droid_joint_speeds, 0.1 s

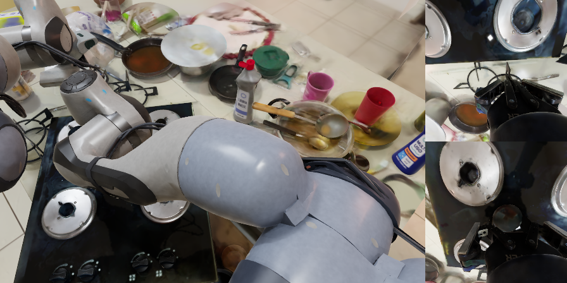R joints 45 56 8 -64 -8 118 34, 494 249 58, -2 -2 -100, -32 95 -2, 79. L joints 3 52 6 -69 -10 121 5, 752 419 77, 1 -6 -100, -13 99 -6, 4. Camera 148 2 748, 55 2 -84, 4 -100 0

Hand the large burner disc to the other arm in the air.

[0.00, -0.01, 0.00, -0.01, 0.00, 0.00, 0.01, 0.26, 0.00, 0.01, 0.01, 0.02, -0.04, -0.02, 0.04, 1.00]
